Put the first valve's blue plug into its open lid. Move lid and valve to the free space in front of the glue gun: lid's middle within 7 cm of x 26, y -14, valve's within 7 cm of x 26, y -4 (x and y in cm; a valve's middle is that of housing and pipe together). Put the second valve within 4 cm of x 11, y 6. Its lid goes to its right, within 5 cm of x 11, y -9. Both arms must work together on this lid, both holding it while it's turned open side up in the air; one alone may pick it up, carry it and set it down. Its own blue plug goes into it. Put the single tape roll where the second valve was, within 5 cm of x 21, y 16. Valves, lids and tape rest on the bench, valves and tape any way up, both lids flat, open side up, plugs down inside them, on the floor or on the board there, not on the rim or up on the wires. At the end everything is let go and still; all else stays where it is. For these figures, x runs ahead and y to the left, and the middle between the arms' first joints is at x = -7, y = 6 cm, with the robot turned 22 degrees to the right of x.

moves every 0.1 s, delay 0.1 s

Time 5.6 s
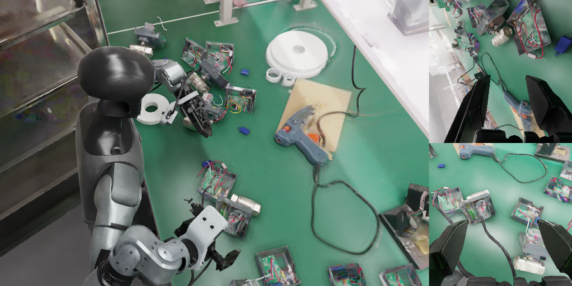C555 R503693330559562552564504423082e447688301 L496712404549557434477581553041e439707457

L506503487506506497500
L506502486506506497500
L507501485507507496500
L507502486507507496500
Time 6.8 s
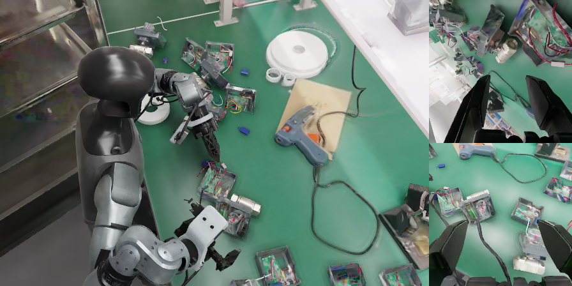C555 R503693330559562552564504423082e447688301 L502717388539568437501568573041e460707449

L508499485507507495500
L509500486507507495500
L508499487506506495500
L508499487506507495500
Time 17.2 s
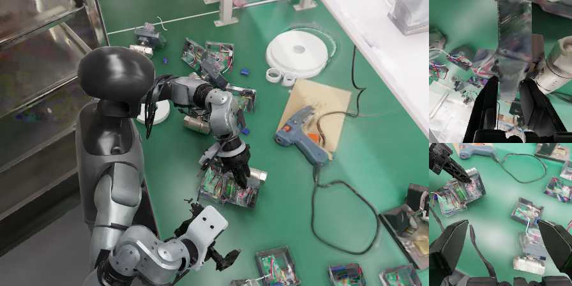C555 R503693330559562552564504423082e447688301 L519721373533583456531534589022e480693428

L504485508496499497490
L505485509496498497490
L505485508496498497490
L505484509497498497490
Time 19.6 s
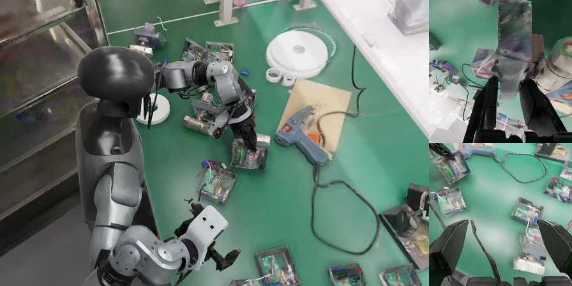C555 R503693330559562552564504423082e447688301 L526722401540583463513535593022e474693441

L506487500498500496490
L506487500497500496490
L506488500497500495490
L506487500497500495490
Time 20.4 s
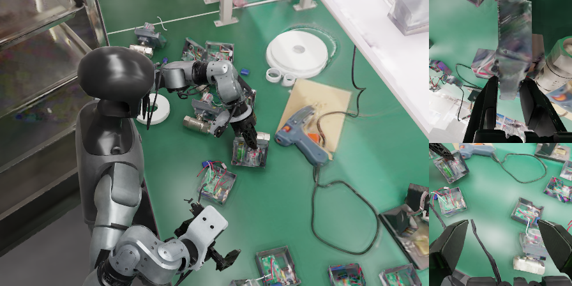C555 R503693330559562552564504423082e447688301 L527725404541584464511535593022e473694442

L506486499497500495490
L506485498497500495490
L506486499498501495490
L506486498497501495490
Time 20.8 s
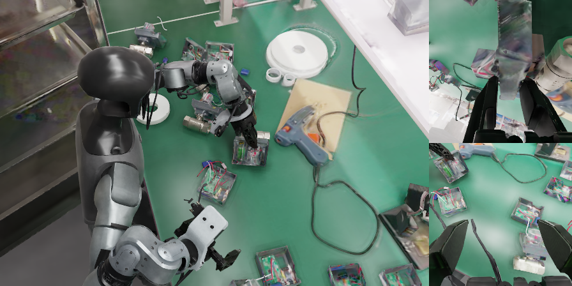C555 R503693330559562552564504423082e447688301 L527726405541584464510535593022e473694442

L506486498498500496490
L506485497497500496490
L506485496497500496490
L505484495497501495490
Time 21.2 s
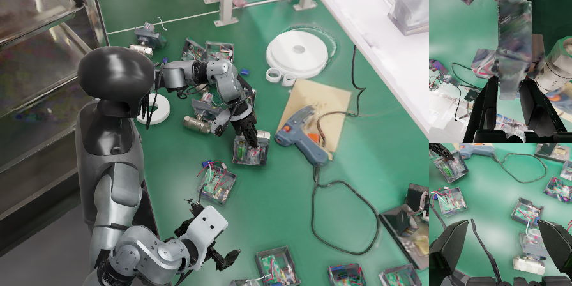C555 R503693330559562552564504423082e447688301 L527726406541584464510535593022e473694443

L506484495498501495490
L506484494498501495490
L505484494498501495490
L505484494497501495490
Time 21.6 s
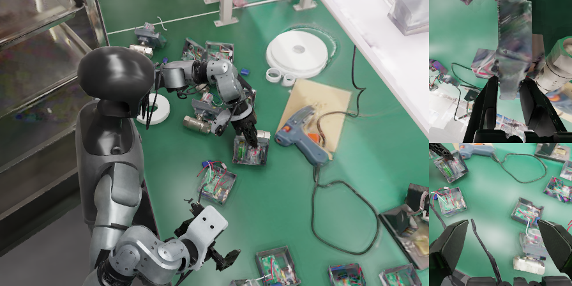C555 R503693330559562552564504423082e447688301 L527726407541584465510535593022e473694443

L505484494497501495490
L505484494497501496490
L506483494497501495490
L506483494497501495490
L506483494498501495490
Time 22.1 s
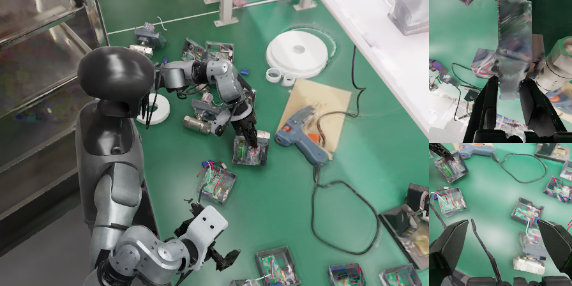C555 R503693330559562552564504423082e447688301 L527726406541584464510535593022e473694443

L505483494498501495490
L505483494498501496490
L505483494497501495490
L505483493497501495490
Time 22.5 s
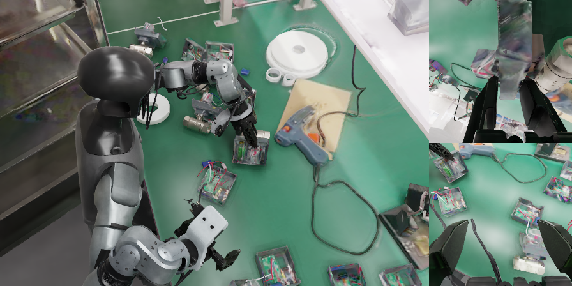C555 R503693330559562552564504423082e447688301 L527726407542584465509534593022e473694443

L505483493497501495490
L505483493497501496490
L505483493497501496490
L505483493497501496490
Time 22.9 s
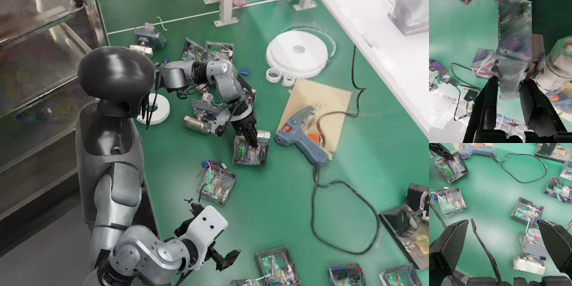C555 R503693330559562552564504423082e447688301 L528726407542584465509534594022e473694443

L505483492497502495490
L505483492497502495490
L505486492495502496490
L504490493494502496490
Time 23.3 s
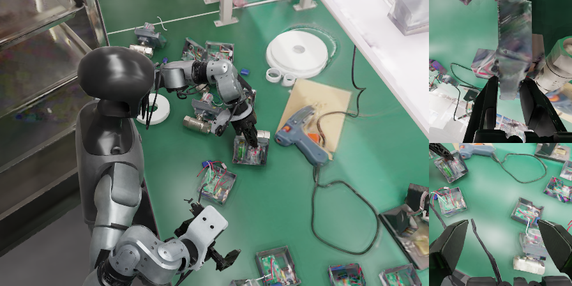C555 R503693330559562552564504423082e447688301 L527726407542584465509535593022e473694443

L504493494493501496490
L504493494493501496490
L506488494495501495490
L506487494495501495490
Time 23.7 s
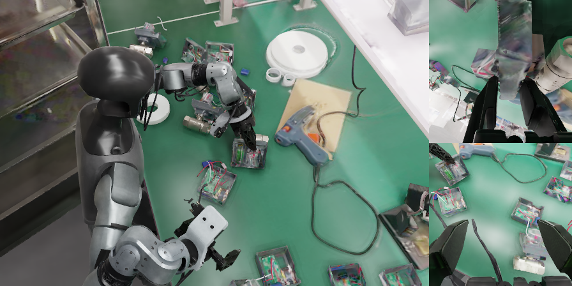C555 R503693330559562552564504423082e447688301 L527729406540583460509539591022e472696443

L506488495495501496490
L505489495494501496490
L505491495494501496490
L504492495495501496490
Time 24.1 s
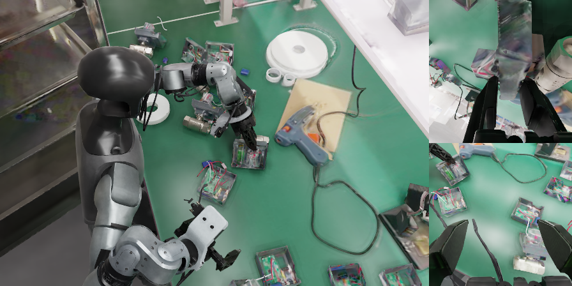C555 R503693330559562552564504423082e447688301 L527730406541581457510543590022e471697443

L504493494496501497490
L503494494496501497490
L503494494496501498490
L503495494496501498490
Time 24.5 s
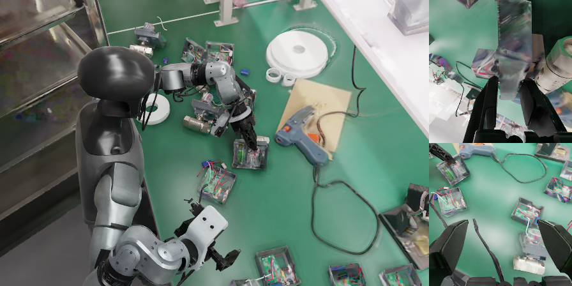C555 R503693330559562552564504423082e447688301 L527730406542579455510546588022e471697444

L502497493496501498490
L502498493496501498490
L502499493497501499490
L501500494497502499490
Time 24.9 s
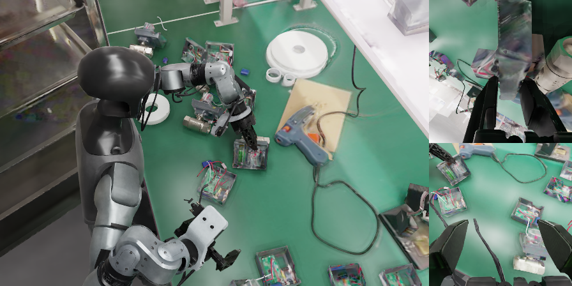C555 R503693330559562552564504423082e447688301 L528730406542577452510549587022e470698444

L501501494497501499490
L500502494497502499490
L500502494498501500516
L500502495499501500515
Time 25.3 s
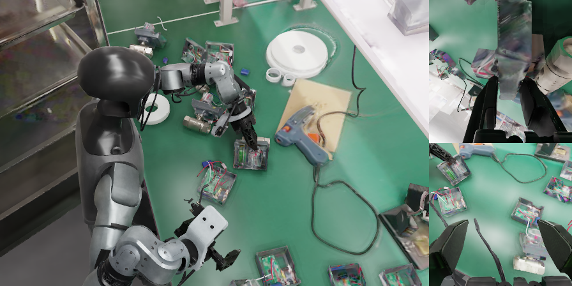C555 R503693330559562552564504423082e447688301 L528730406543575450510551585023e470698444

L500501495500501500512
L500502497
L500502497
L500502497
L500502497
L500502498
L500502498
L500502498
L500502498
L500502497
L500502497
L500502498
L500502498
L500502497
L500502497
L500502497
L500502498
R500501502500498500460 L498497500501500501506
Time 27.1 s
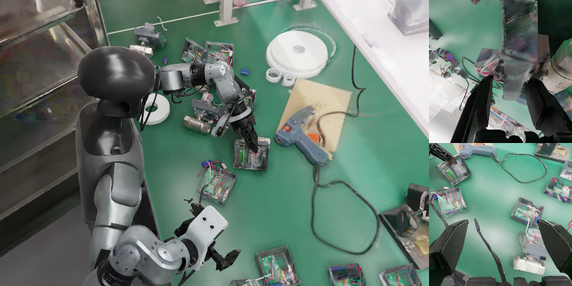C555 R503693330559562552564504423082e446688301 L528729405543574448511553584034e470698444

R499503504500496499460 L496492503501500501506
R499504506500494499460 L494488504
R499504506500494499470 L494483505
R499504507500493499483e492496500 L496476501498502498500
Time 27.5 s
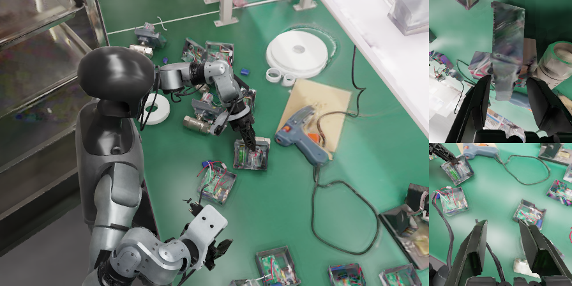C555 R503694331557561555568503426031e446689301 L526730408541577452508550586040e470698445

R499504505500494500494e491495500 L498475500498501497500
R499503507501494500500 L498476503498500496500
R500501507501494498500 L498479506499499496500
R499503507501494499500 L498481509499498496500
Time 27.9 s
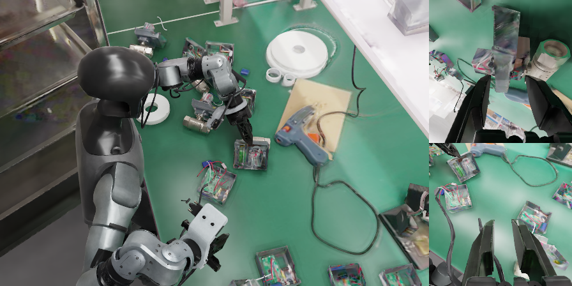C555 R503695333553561559572503431019e444688301 L524727411541578453507549587040e468697447

R499503506501493499500 L498483509499498496500
R499504506500493499500 L498482509499498496500
R499504505500494499500 L498482509499498496500
R499503505500495499500 L497482510499498497500
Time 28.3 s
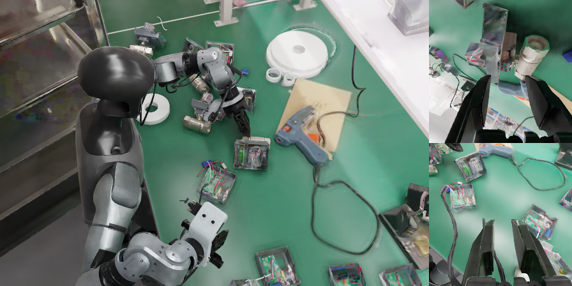C555 R502696335550560563577503436019e444689301 L523725415543578456504548588040e466696450

R499503506501494499500 L497483509499498497500
R499503506501494499500 L497484509499498497500
R499504506500494499500 L496484509499498497500
R499503505500495499500 L496484511499497497500
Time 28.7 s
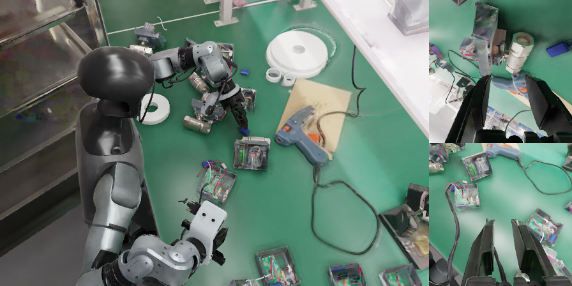C555 R502697337546559566581503442019e444689301 L521723420545579458500546589040e463694452

R499503505500494499500 L496484510499497496500
R498503505501494499500 L497484510500497496500
R499503505501494499500 L497484510500497496500
R499503506500494499500 L496484510500498497500
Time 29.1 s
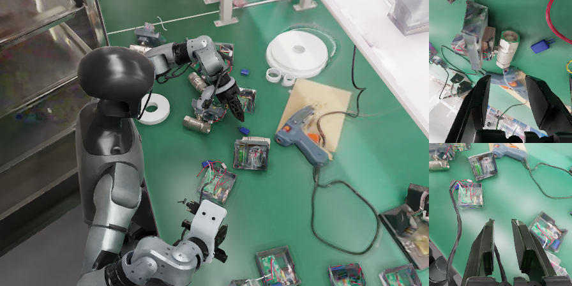C555 R502699338542559570585502447019e444690301 L519721426547580462495545589040e459693455

R499503506500494499500 L496485510500498497500
R499502504500496499500 L498486505500499497500
R499502504500496499500 L498487505500499496500
R499503505500495499500e498495499 L496486507500498497500
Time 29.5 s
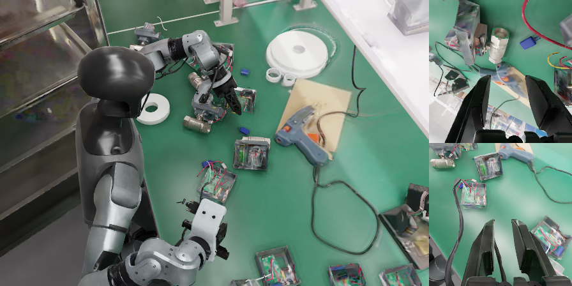C555 R501700340538558572588501453019e445691301 L517719431549581466492543590040e456692457

R499503506500494499500e499495499 L495485510500497497500
R499502506501494499500 L495484509500497497500
R499501507501494499500 L495485510500497497500
R498503507501494500500 L495485510500497496500
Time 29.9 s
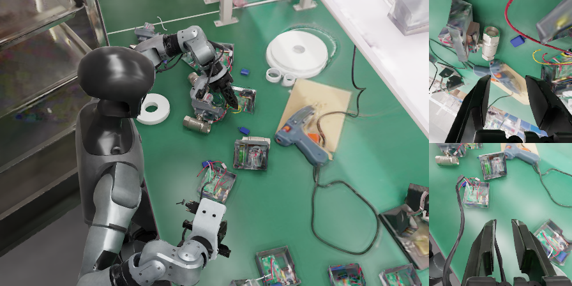C555 R501701342534557575591500458019e444690301 L514718436550582470487541590040e453690459

R498503507501493499500 L495485510500498496500
R499503506500493499500 L495485510501498497500
R499502504500495499500 L498486505500499497500
R499502506500494499500 L497487506500498497500
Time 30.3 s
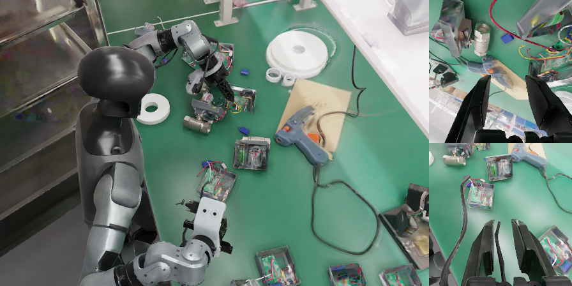C555 R501702344529556577594500465019e445690301 L512716440551582474484539591040e450689460

R498503508501492499500e502495499 L496487508501498497500
R498505510501490499500e504494499 L494486511501497497500
R498505511501489498500 L494485509501498497500
R498503510501491498500 L495487507501498497500
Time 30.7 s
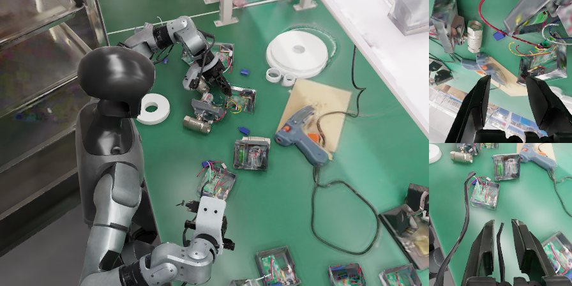C555 R500704346522556580596500474019e447689301 L509715445552583478480537591040e447687461

R497505511501489498500 L498489502500500497500
R497507512501487498500 L500490499499501497500
R497508514501485498500 L502490497499501497500
R496509515501484498500e514493500 L502490498499500496500
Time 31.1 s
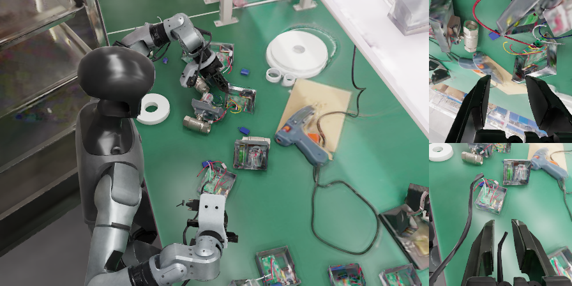C555 R500706350513554583599498486019e450689301 L508714446552583480479535591040e445686461

R496509515501484498500e515492500 L503491498499500496500
R496508515501484498500 L503491498499501496500
R496507516502484498500 L503491498500501497500
R495508515501484498500 L503492498500501497500
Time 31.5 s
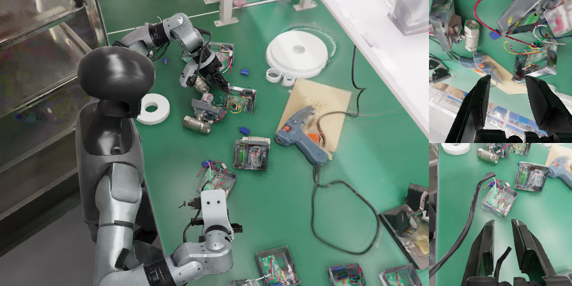C555 R499709355498554584600495505019e456688301 L508714446552583479478536591040e445686461

R495509514501484498500 L503492498500500497500
R495509514500484498500 L503492498499500497500
R496510514498484497500e522491505 L503492498499501497500
R495510512497485497500e520490505 L503492498
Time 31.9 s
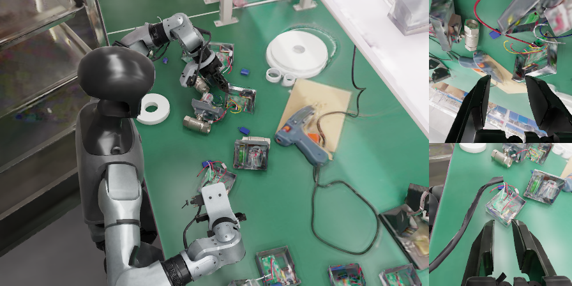C555 R498712360484554583597491524019e463688302 L508713446553583480478536591040e445686461

R495511512496485497500 L503492498
R496509514496485495500 L503492498500500497500
R496509510495487497500 L503492498500500497500
R496510508492487495500 L503492498500500497500
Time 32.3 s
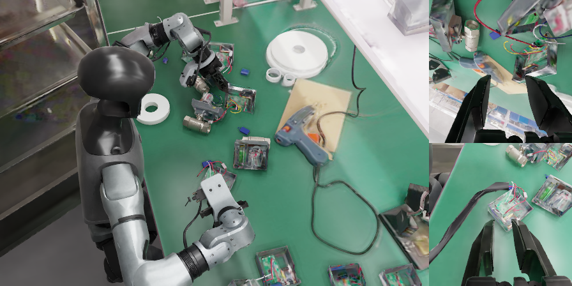C555 R498715365474560576590487542019e470686305 L508713446552583480479536591040e445686461

R496510509490486493500e518497509 L502492498
R497508506492490495500e513494506 L502492498499501497500
R496508506490490494500 L502492498
R497508507489490491500 L502492498
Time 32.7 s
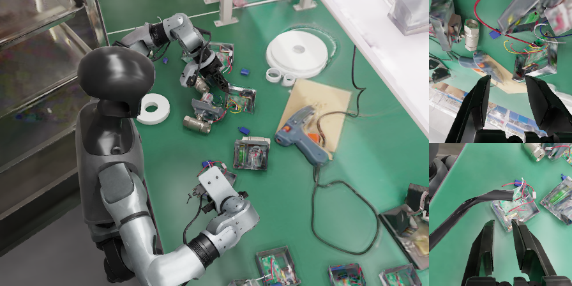C555 R497718367468569565582486555019e476686307 L508713446553583480479536591040e445686461

R498507508486488488500 L503492498
R497509506484489488500 L503492498
R499507505484489488500e516492512 L502492498
R499507505485490488500e516491512 L502492498
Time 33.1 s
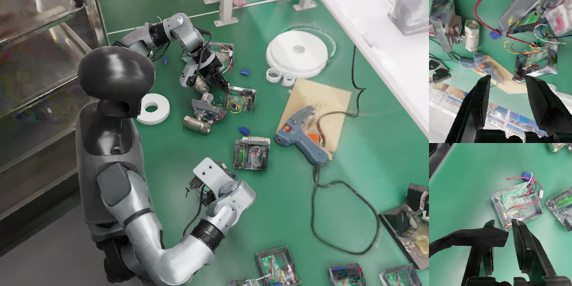C555 R497720370471582549572485568019e481685311 L508713446552583480479536591040e445686461

R498507502489493492500 L503492498
R497507502490494493500 L503492499499500497500
R499504503491493493500 L503492498499500497500e498494500
R500502505490492492500 L503492498500501497500e498494500
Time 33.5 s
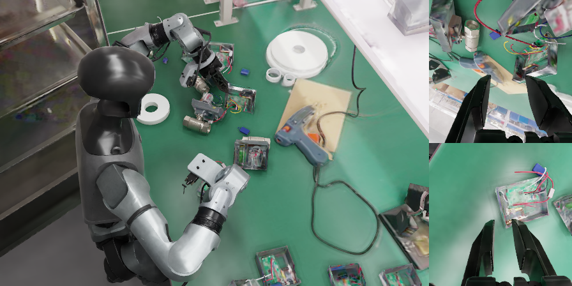C555 R497722371476590535565488575019e484684313 L508713446552583480479536591040e445686461

R500502503493495494500e508488508 L503492499
R500502503494496494500e507486507 L502493498
R500502502494496494500 L502492499
R497504504494494496500 L503492499500500497500
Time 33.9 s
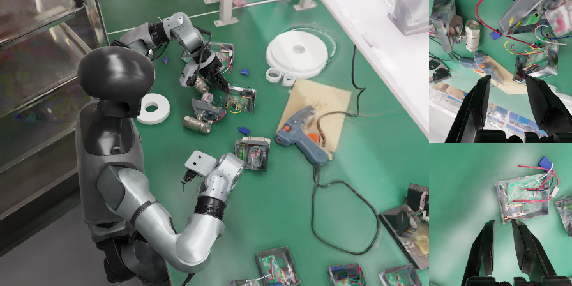C555 R497723372482596523558491581019e488681317 L508713446552583479479537591040e445685461

R500502503493494494500 L503492499500500497500
R500500503495496495500e507490509 L503492499500500497500
R501500503495496494500e506487509 L503492499500501497500
R500501503494496494500 L503492499500501497500
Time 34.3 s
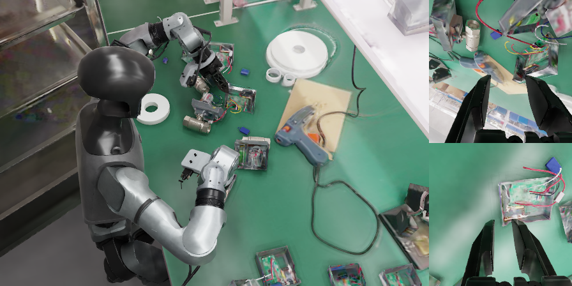C555 R497724373487598515553494585019e491680321 L508713446552583479478537590040e445685461

R498504503493495495500 L502493499
R500502504493495493500 L502494499
R501500503495495494500e506489511 L502494499
R501500504495495494500e506486512 L502494500
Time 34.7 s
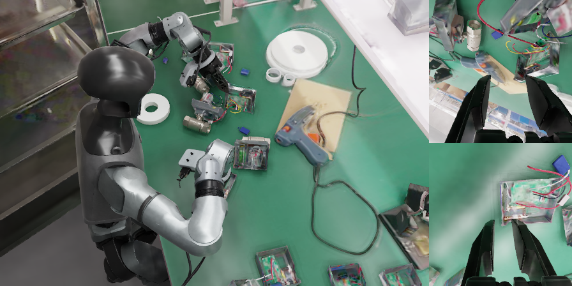C555 R497726374492599507548498588019e494678324 L508713446553582478479537591040e445685461

R500501503494495495500 L502494499
R498503502495496496500 L502494500
R500500502497498497500 L502494500
R502498501499499497500e501493504 L502494500
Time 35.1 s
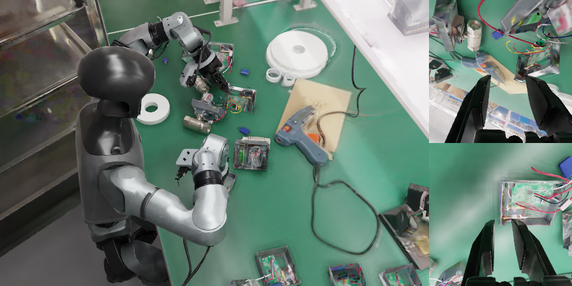C555 R496727374496600501543501590019e495675328 L508713445553582478480537591040e445685461

R501497503e500493503 L502494499
R500497502 L502494500
R499498502 L502494500
R500497503 L502494500
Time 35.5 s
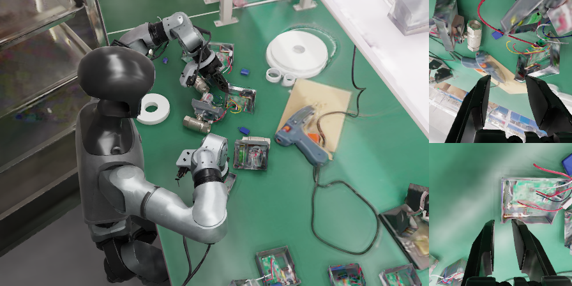C555 R497727374498600499543502590019e496674329 L508713445553582478480537591040e445685461

R501497503 L502494500
R501497503 L502494501
R500497503 L502495501
R500497503 L502494500
R500497503 L502494500
R501497503 L502494500
R501497503 L502495500
R498507503 L502495500
R496515502 L502494500
R497515502 L502494500
R499513503 L502494500
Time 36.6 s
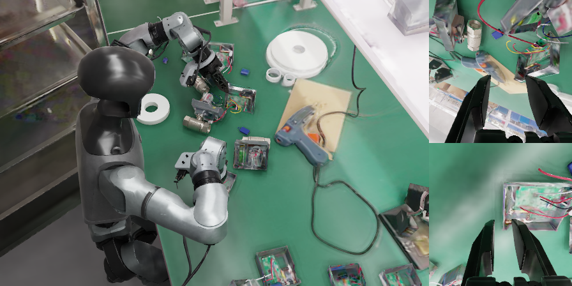C555 R496730374496600499544503590019e496675329 L508713446553582478480537591040e445685461

R500511504 L502495500
R500510503e502497505 L502495500
R501506503e501494504 L502494500
R500505502 L502494500
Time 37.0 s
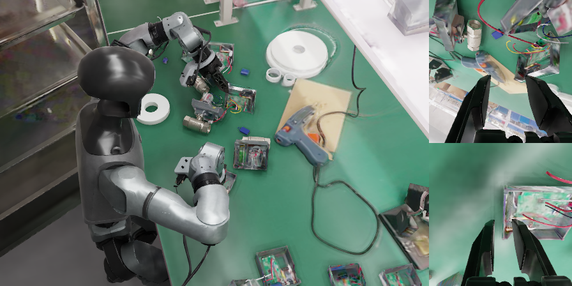C555 R495735374497600499543502590019e497677330 L508713446553582478480537591040e445685461

R499505502 L502495500
R500504503 L502495501
R500505503 L502495500
R501505503 L502494500
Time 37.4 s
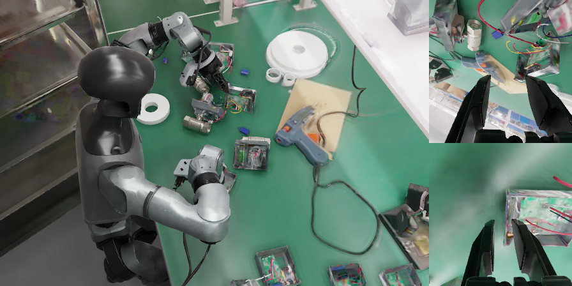C555 R494737374497600499543503590019e497677331 L508713446553582478480537591040e445685461

R502504503 L502494500
R502501503501499499481 L502494500
R502499503501499499481 L502494500
R502498503501499499493 L502494500
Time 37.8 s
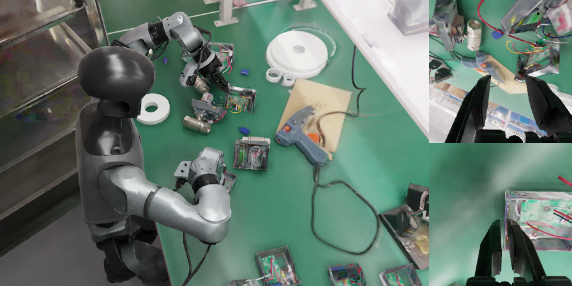C555 R494739374497600499543502590005e497678331 L508713446553582478480537591040e445685461

R502498503 L502495500
R501498502 L502494500
R501498502 L502494500
R501498502 L502494500
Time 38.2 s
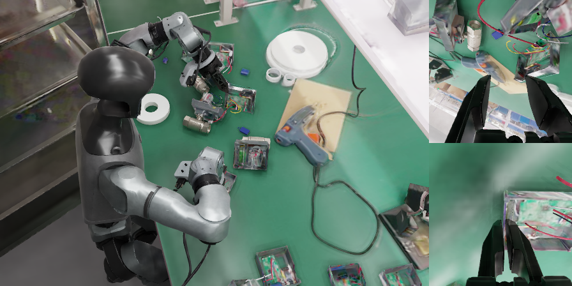C555 R495739374497600499543502590003e497678331 L508713446553582478480537591040e445685461

R501498502 L502494500
R501498502 L502494500
R501498502 L502494500
R501498502 L502494500
R502498502 L502494500
R501498502 L502495500
L501497500
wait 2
